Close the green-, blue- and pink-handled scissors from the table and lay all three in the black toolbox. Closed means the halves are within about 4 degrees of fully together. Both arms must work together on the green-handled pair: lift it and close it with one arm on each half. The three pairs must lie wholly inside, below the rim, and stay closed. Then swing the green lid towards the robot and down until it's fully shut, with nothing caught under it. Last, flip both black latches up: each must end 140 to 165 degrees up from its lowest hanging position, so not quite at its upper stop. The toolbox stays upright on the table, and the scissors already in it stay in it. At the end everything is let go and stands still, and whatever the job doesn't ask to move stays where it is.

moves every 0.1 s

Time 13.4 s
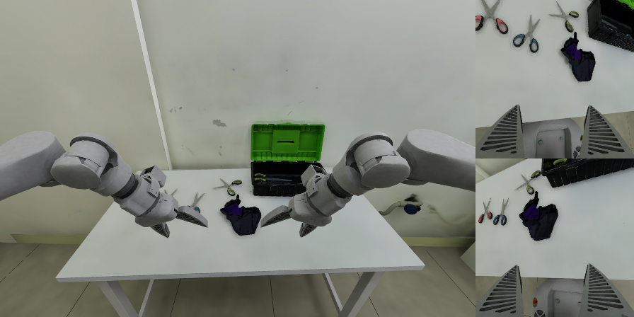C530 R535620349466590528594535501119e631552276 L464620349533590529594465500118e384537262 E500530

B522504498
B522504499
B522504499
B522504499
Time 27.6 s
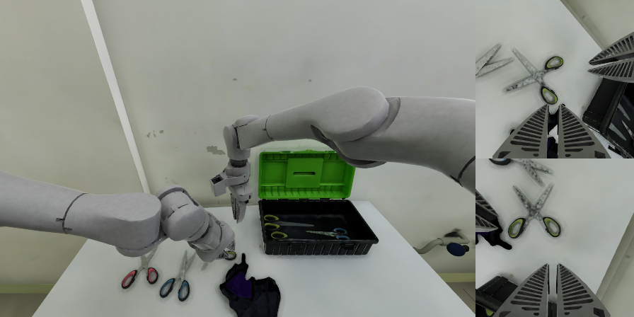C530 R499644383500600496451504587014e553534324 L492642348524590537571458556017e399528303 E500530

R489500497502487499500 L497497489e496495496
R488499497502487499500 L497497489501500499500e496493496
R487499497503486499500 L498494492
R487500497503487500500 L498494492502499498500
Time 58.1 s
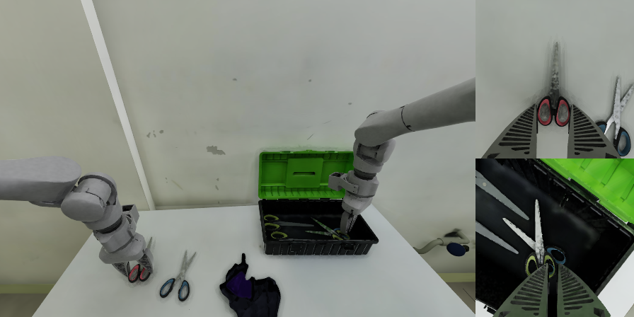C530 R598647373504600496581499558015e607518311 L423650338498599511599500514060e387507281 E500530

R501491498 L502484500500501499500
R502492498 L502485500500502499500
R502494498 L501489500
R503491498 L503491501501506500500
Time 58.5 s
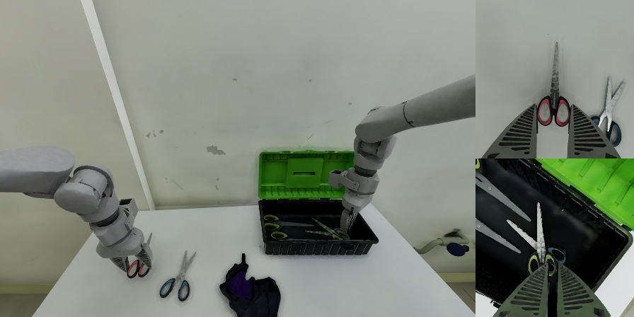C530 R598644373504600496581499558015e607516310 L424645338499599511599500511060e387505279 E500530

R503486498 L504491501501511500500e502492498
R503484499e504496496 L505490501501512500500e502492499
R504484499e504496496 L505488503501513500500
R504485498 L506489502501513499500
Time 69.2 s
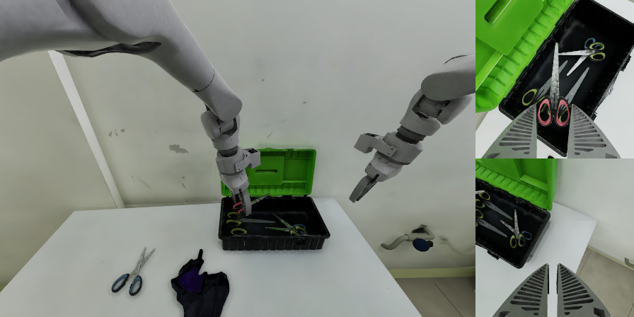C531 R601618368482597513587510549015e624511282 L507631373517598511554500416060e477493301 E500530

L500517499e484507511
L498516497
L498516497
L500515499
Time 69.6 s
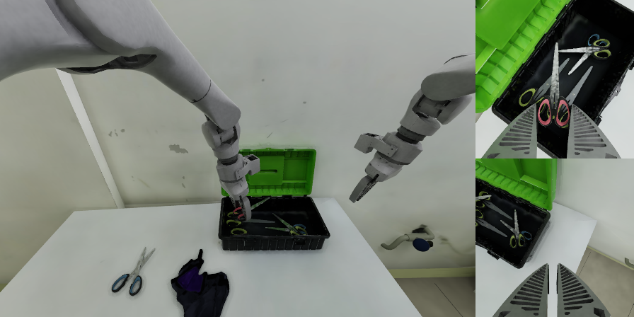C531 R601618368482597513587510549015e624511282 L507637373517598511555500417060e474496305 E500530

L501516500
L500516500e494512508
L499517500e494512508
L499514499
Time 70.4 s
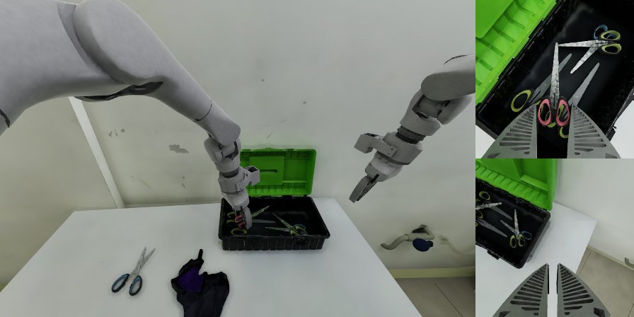C531 R601618368482597513587510549015e624511282 L508648373517598511555500417060e473503309 E500530

L499517501
L499517502
L498514501
L498512500e495509505
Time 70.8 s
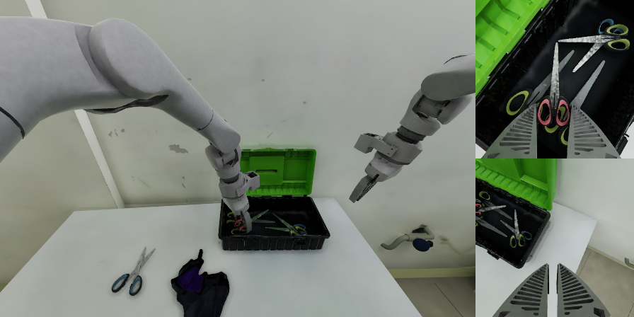C531 R601618368482597513587510549015e624511282 L508653374517598511555500417060e473507310 E500530

L499507500500500501514e495506504
L499504498499499501513
L498502499500500501509
hold
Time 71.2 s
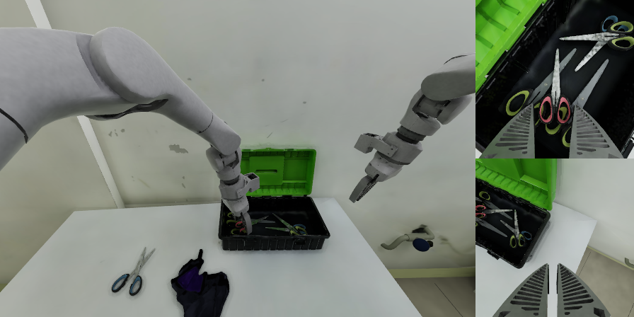C531 R601618368482597513587510549015e624511282 L507655374516598511556500417071e473509311 E500530

hold
hold
L500494500
L499488500
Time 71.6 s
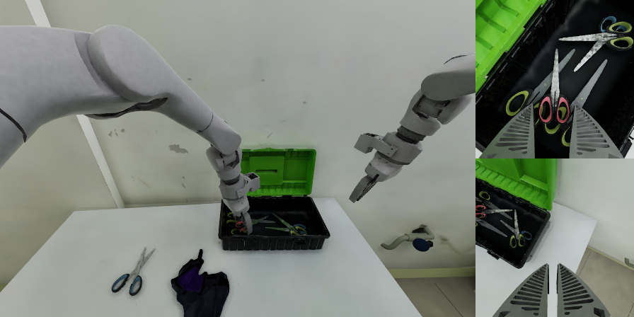C531 R601618368482597513587510549015e624511282 L508653374516598511555500417071e472508311 E500530

L499485500
L499484499
L500484499
L500484499
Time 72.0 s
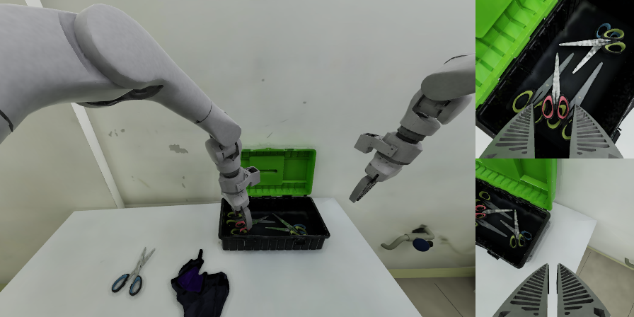C531 R601618368482597513587510549015e624511282 L507647374516598512555501417071e472504309 E500530

L500485499
L500485498
L500485498
L499485497
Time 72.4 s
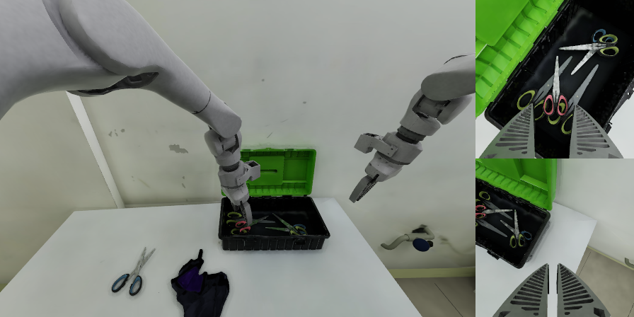C531 R601618368482597513587510549015e624511282 L507642374516598512555501417071e471500308 E500530

L499485497
L500484498
L500484498
L500486498
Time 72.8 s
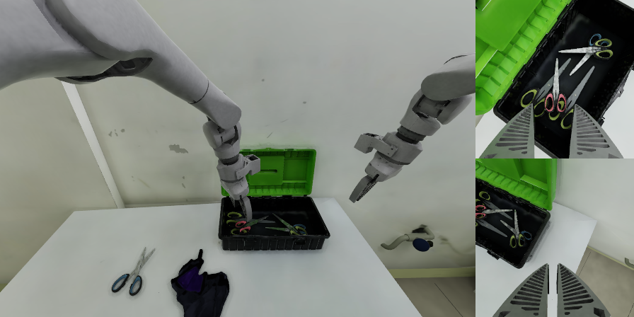C531 R601618368482597513587510549015e624511282 L507636374516598512555501417071e471496306 E500530

L498487496499500500534
L496487494499500500534
L495486494500500500518
L495485495
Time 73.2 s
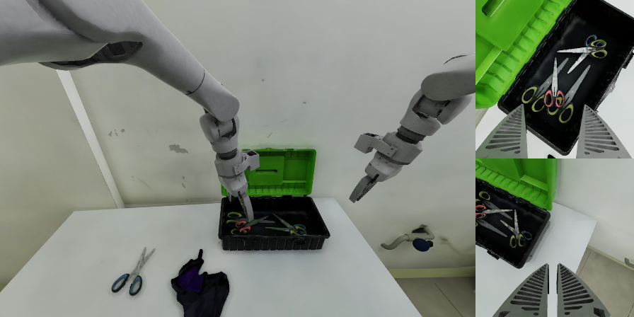C531 R601618368482597513587510549015e624511282 L506631372516598511555501416103e469492304 E500530

L495485495
L495486495
L496487495
L498492497
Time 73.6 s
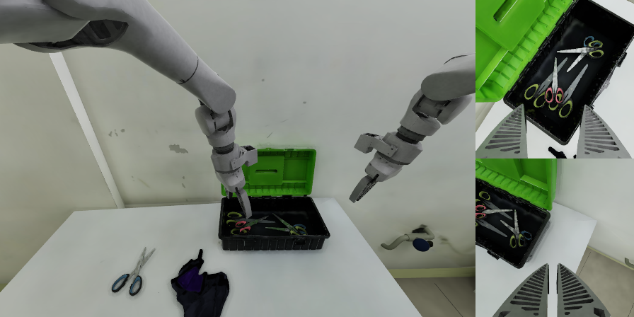C531 R601618368482597513587510549015e624511282 L504626371516598512555501416103e467487302 E500530

L499497498
L500500498
L500500498
L500500498
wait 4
L498500500500499499500e497500501
L490500502500496499500e490499502
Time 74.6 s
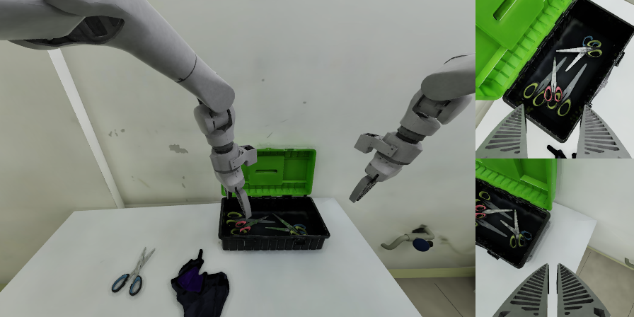C531 R601618368482597513587510549015e624511282 L503625370516598511556500417103e465487301 E500530

L479501506500493500500e481499504
L467503506500490500500e471500505
L457505503500487500500e462500505
L449507500499485500500e453502504
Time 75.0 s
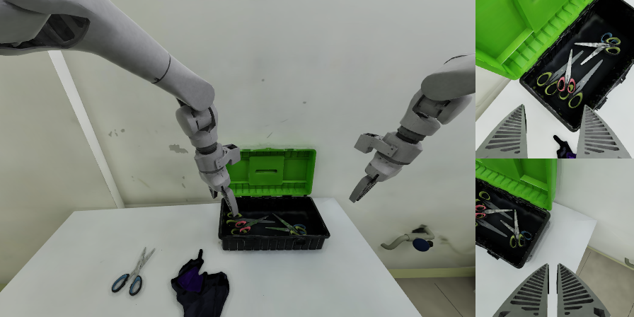C531 R601618368482597513587510549015e624511282 L489626372514598514568501426103e453487303 E500530

L443509495498484500500e447505502
L438513489497483500500e442509499
L437515482497483501500e439512494
L436517475496483501500e436516489
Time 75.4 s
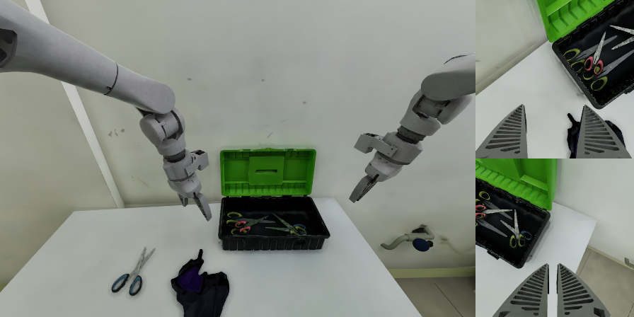C531 R601618368482597513587510549015e624511282 L464631368509599514583500444103e431490301 E500530

L437519468495483501500e436520483
L439520462495484501500e438523478
L444520457495485501500e441526473
L451519455495486500500e446528469
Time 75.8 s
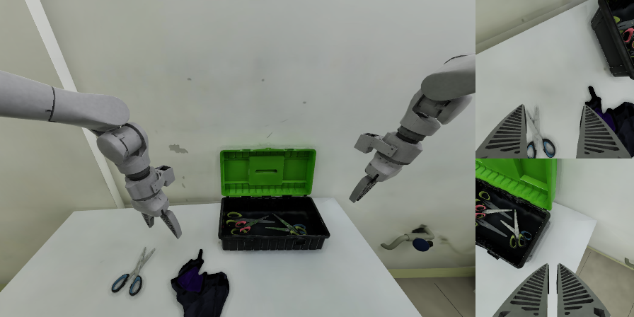C531 R601618368482597513587510549015e624511282 L440638353504600509593500463103e407499293 E500530

L456519454495488500500e452530466
L462517455495489501500e459530465
L468516457495490501500e466529465
L473515460496492500500e472527466
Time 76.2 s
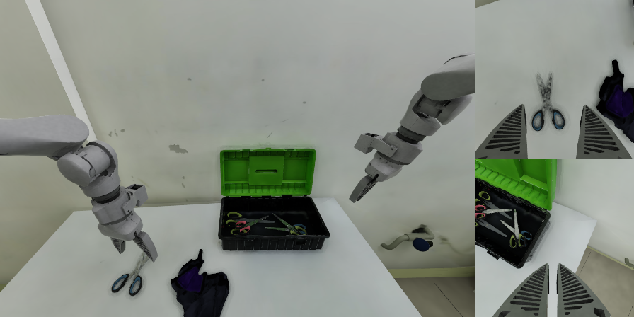C531 R601618368482597513587510549015e624511282 L425644336501600503597500476103e391510279 E500530

L478513464497494500500e478523468
L482509472498495501500e484519474
L487507480499496501500e489514481
L494505487e494509489
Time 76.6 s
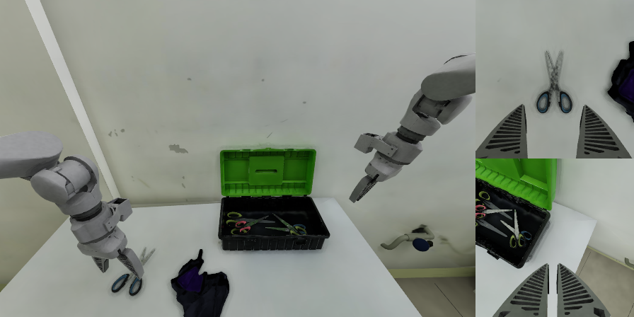C531 R601618368482597513587510549015e624511282 L419647326501600501598500482103e385517270 E500530

L497502494e498504496
L497501499
L497502499
L497502499
L497502499
L497502499
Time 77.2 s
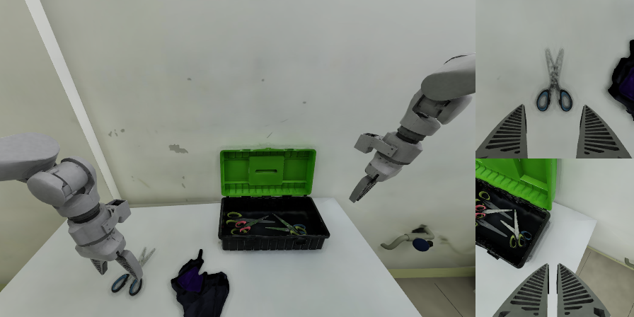C531 R601618368482597513587510549015e624511282 L418647325501600501598500483103e384517269 E500530

L498501499
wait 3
R497496503501500500500 L500506501
R494493506503501500500 L500512501
R491490507503501501500 L502515502499499500500
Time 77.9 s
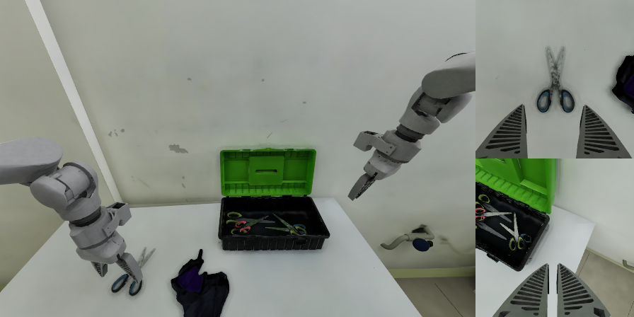C531 R601617370482597515587508548015e624510282 L418650325500600501598500482103e385518270 E500530

R490490505502501501500 L503515503e508493516
R490490506502501501500 L502515503e508492516
R493493504 L501506509
R493493504502500501500 L501504507
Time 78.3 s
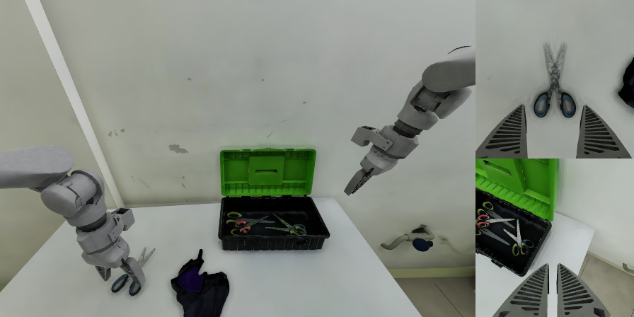C531 R598613373481596518587508548015e624509282 L418656325500600499599500483103e387516275 E500530

R491491505503501501500 L501505503
R489490506503501501500 L502506502
R490490506503501501500 L502506502e506493509
R490490506503501501500 L501506502e507492509
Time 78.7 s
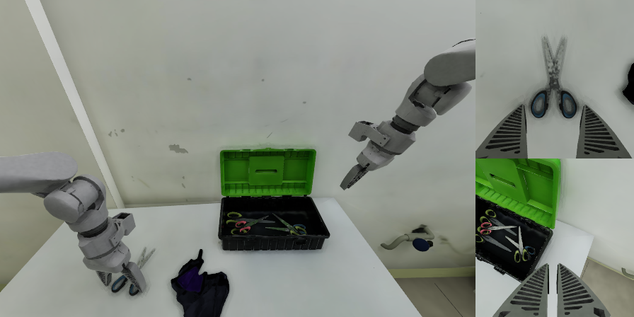C531 R594609376481595523588507547015e624509281 L418659324500600498599500483103e388516277 E500530

R494494503 L500502509
R497498500 L501504506
L501504502500500499460
L501502502500500499460
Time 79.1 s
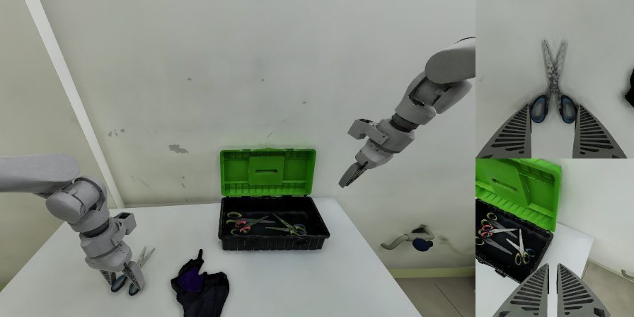C531 R593608376480595524588506547015e624509280 L418660325500600499599500483085e389515278 E500530

R498500499 L501500502500500500470
R498500499 L502499502500500500493
L502499502501500500494
L502499502501499500494
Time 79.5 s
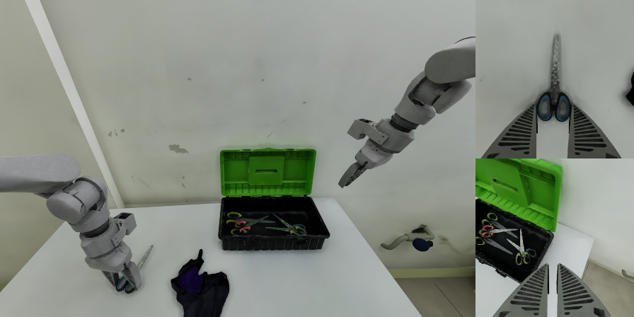C531 R593608376480595524588506547015e624509280 L418660325500600499599500483061e390515279 E500530

R498498501 L502493502501500500504
R496496503 L502488502
R496495504502500500500 L502485500500501499500e501490497
R497496504 L501485499e501489497
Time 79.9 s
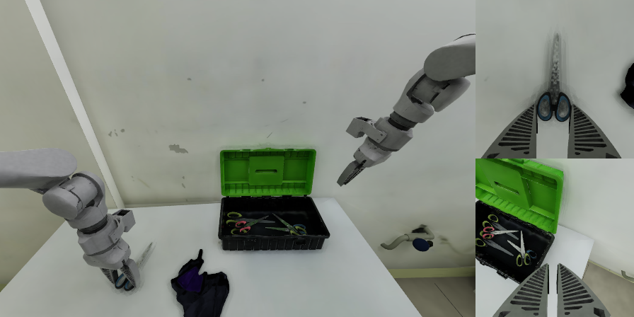C531 R592607377480595525588506547015e624508281 L418656326501600500599499483061e389513277 E500530

R495495504502500501500 L502482503500502500500
R495494506 L502483501
R496495505 L501488499
R495493507503501500496 L502490500501506500500
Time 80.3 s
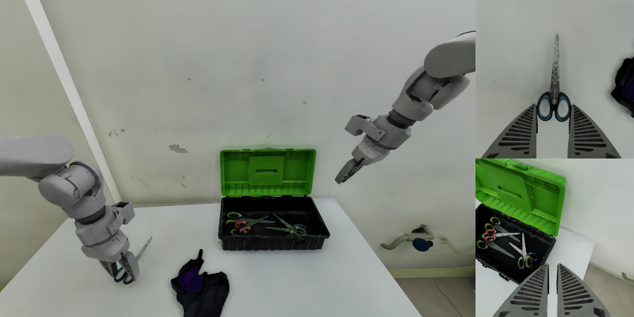C531 R590605378480594527588506546015e624508281 L419651326500600500598500480061e390510276 E500530

R493490509504501500500 L504489500501510500500
R490489509504501501500 L506488502501511499500
R493492508 L504491502501508499500
R493492508502500501500 L504491501501508500500
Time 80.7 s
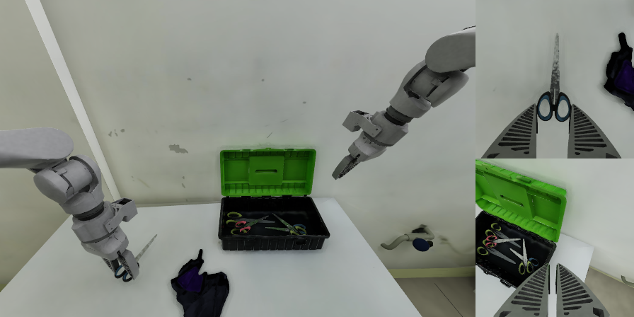C531 R587602380480593530589505545012e624507280 L420647327501600501595499467061e390508275 E500530

R492490510503500501500 L506489502501510500500e504488500
R492489511504501501500 L507487503501511499500e505486501
R494491508503501501500 L503489503501508500500
R493491508503500501500 L503490502501508500500
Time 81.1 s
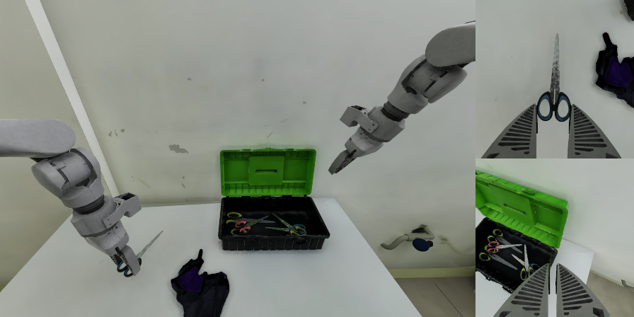C531 R585598383479592534589504545012e624507280 L422643328502600502590499456061e391504274 E500530

R491490509504500501500 L504490501501511500500
R490489510504501501500 L506487502501511499500
R493491508 L505491501500508499500e505487500
R493491508503500500495 L505491502501508499500e507485501
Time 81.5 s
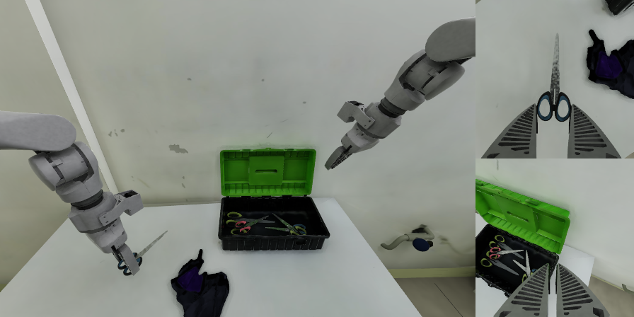C531 R582595386479590537590503544010e623506280 L424639328504600502583498444061e391502274 E500530

R492490509504500500495 L505487507502510500500
R490488510504500501500 L507485506502511500500
R493491508 L504490503501508500500
R493491508503501501500 L504491502501508499500
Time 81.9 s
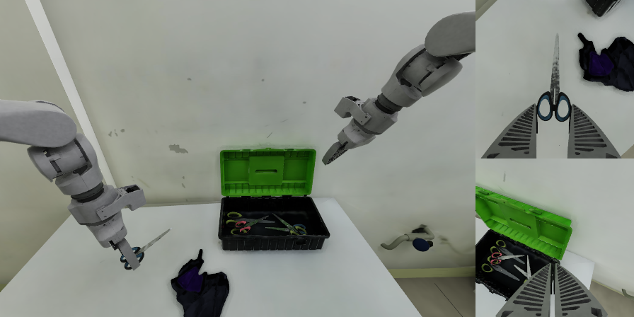C531 R579592388478589540590502544004e623505280 L426635330505600503576498435061e393498273 E500530

R492490510503501501500 L505489503502510499500
R490488510504501501500 L506488502501511499500
R494491508503501500500e500503501 L505491501501508500500e504490498
R493491508503500501495e500503502 L505491502501508500500
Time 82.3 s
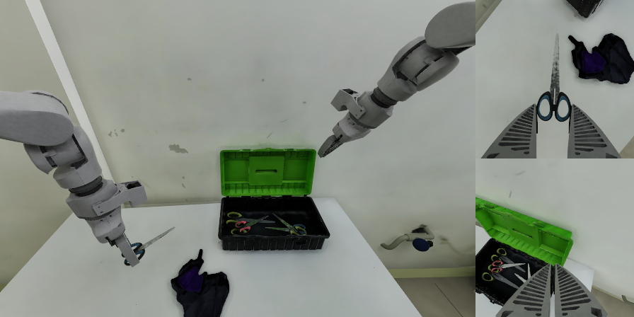C531 R576587392478587545590501543004e623505280 L427631330506600504567499425061e393496271 E500530

R494496506502501501495 L506488504501510499500
R493493507503501500500 L507487505502511499500
R493493507 L506491503502508499500
R496495505 L504495502501504500500
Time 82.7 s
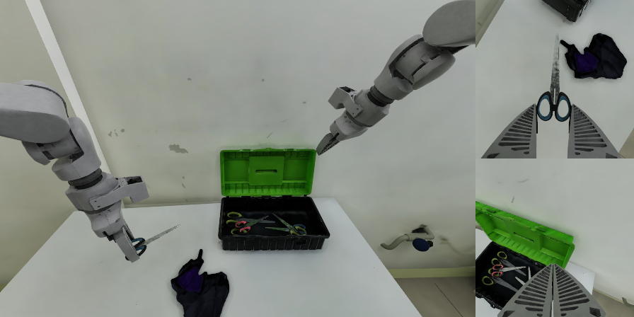C531 R573585393478586547591500542000e622505281 L429627332507600504556500417061e394493270 E500530

R499498503 L502499501e497504499
R500499503 Le496505499
R500499503 L500502497
hold
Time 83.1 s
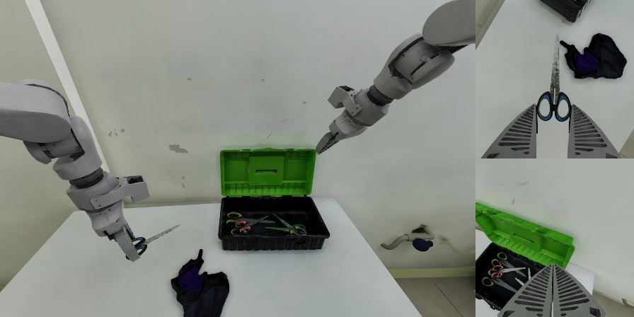C531 R573585394478585547591500542000e622505281 L429627332507600504555500417061e394493270 E500530

hold
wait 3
L499499501e501499501
L497498504499499501500e505495505
L494495509499497502500e512489511
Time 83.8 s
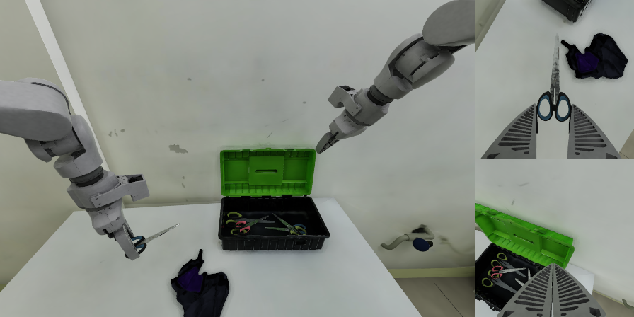C531 R573585394478585547591500542000e622505281 L428626333506600504556500417061e396492271 E500530

L494493512498496503500e520483517
L495490520499496504500e528479522
L500489527499496505500e536478527
L507487533500496505500e544479531
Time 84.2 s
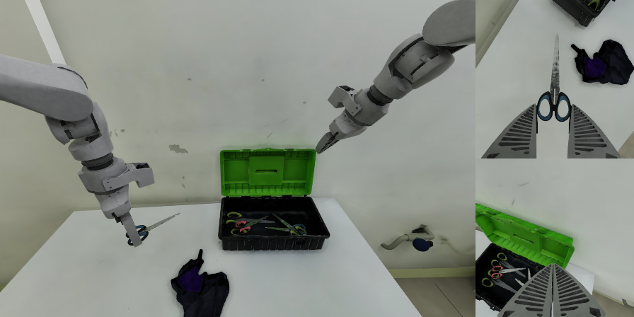C531 R573585394478585547591500542000e622505281 L429622341501600502562501421061e407484280 E500530

L517488538501497504500e551481532
L530488544503498504500e558485532
L545491547504499503500e564491532
L559495546504501501500e568498530
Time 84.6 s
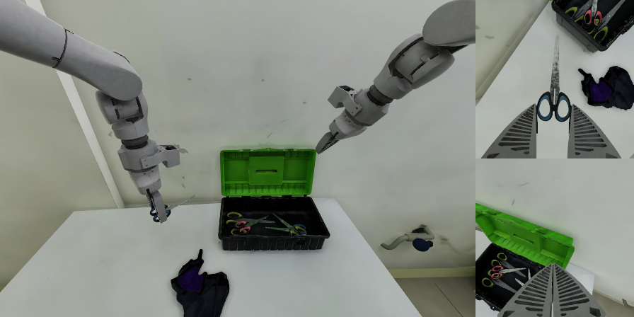C531 R573585394478585547591500542000e622505281 L444617358499600505565505424061e430479292 E500530

L573500544504502499500e570505527
L587505538504503498500e571511522
L596509529504504497500e569516516
L601513519504505495500e565519510
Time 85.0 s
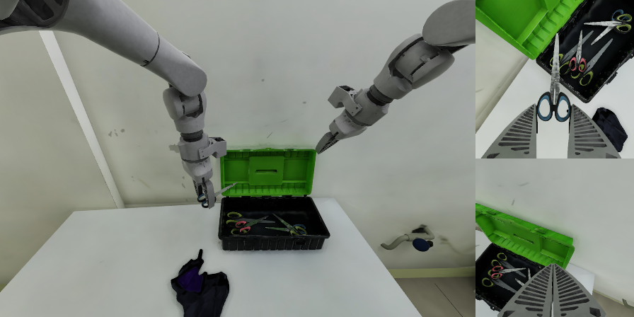C531 R573585394478585547591500542000e622505281 L480619371504599511562506422061e457483300 E500530

L601516509503506494500e560521505
L597517500502506494500e554522501
L587516492501505494500e545521498
L573514489500504495500e536518496
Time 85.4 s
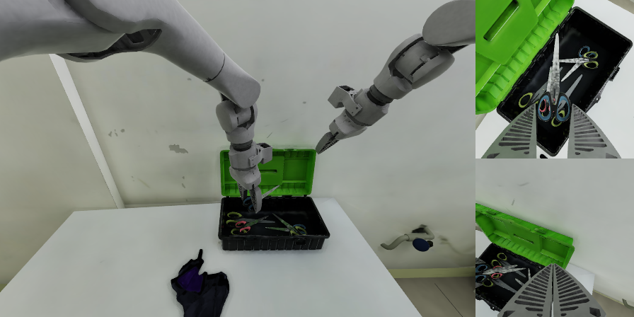C531 R573585394478585547591500542000e622505281 L514624371513598512558502419061e476490301 E500530

L555510490500504496500e527514496
L533507493500502497500e515508497
L515503497e506503498
L505500500
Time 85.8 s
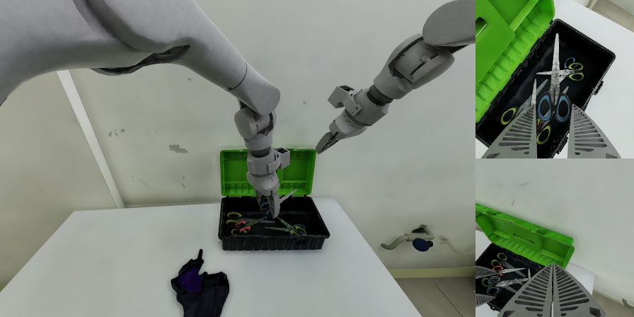C531 R573585394478585547591500542000e622505281 L529627367518598511555499417061e483494300 E500530

L502499501
L501499501
L501499501
L501499502
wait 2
L501505503
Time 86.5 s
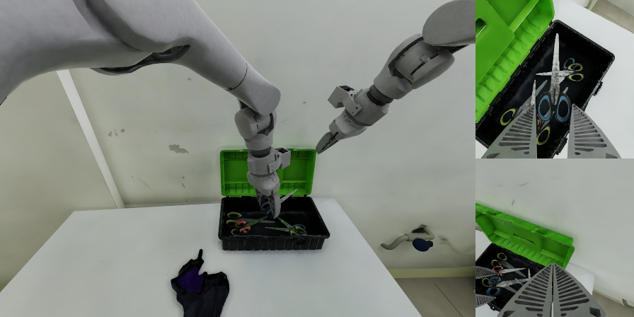C531 R573585394478585547591500542000e622505281 L530627368518598511555499417061e483495300 E500530

L500511504
L500516504
L499516504e493513511
L499516504e491513512
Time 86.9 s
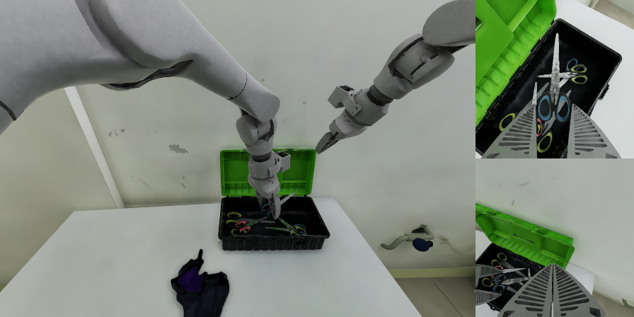C531 R573585394478585547591500542000e622505281 L530632370518598512555500417061e483499302 E500530

L498516502
L498515502
L499515502
L498516503
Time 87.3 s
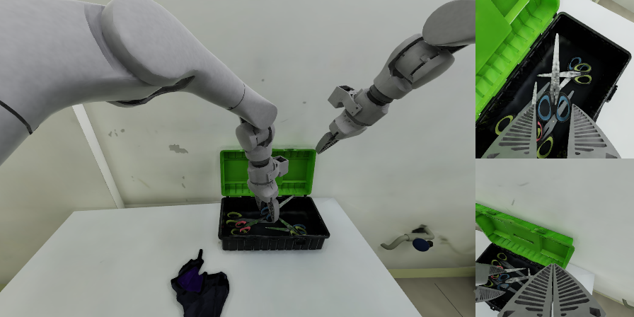C531 R573585394478585547591500542000e622505281 L530637371518598511556499417061e482503305 E500530

L499517503e494514509
L499517503e493515510
L497514501
L498513500
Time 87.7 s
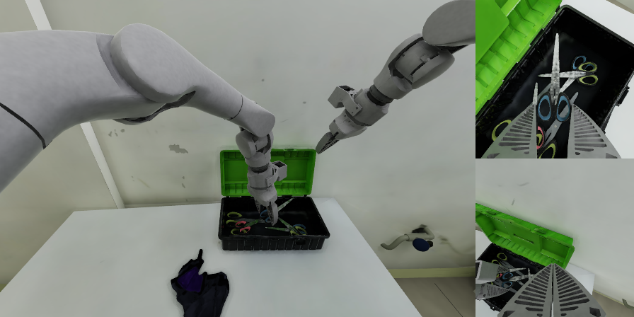C531 R573585394478585547591500542000e622505281 L530643373518598512556499417061e481508308 E500530

L499514500
L499517500
L499517502e496514506
L499517501e495514507
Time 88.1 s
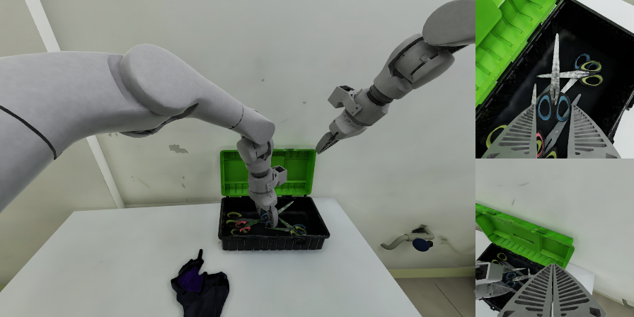C531 R573585394478585547591500542000e622505281 L531648374518598512555500417061e481513309 E500530

L497518499
L497511499
L499509499
L499510500
